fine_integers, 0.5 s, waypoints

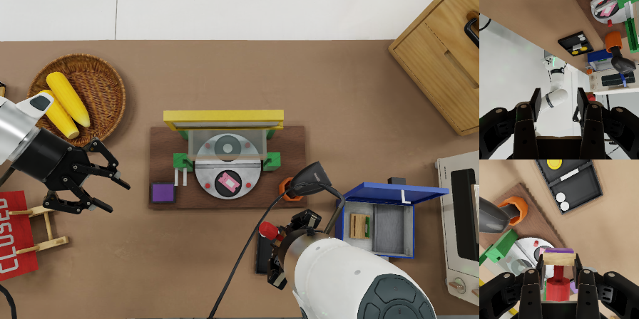R 410 -60 273, 8 15 -99, -85 53 1, 34. L 494 244 307, -48 -64 -60, 80 -60 0, 48. Camera 484 11 870, 13 1 -99, -1 -100 -1
40969,-6024,27278,-14553,26236,1388,3369,49406,24352,30676,22408,11175,-11217,4826

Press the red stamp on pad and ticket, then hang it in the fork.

42337,2045,26138,-13470,25861,1499,0,49393,24386,30716,22416,11173,-11199,4864
